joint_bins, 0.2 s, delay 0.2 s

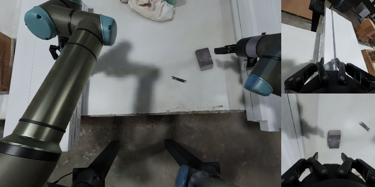R joints 65 -73 109 -147 -76 -32, 650 -389 134, 41 7 -91, -18 98 0, 87. L joints 75 -56 74 -75 -75 -22, 586 354 132, -44 39 -81, 4 91 41, 50. Camera 354 37 758, 14 -2 -99, -3 -100 2

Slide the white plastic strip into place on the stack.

128 128 128 128 128 128 255 129 128 128 128 128 128 146
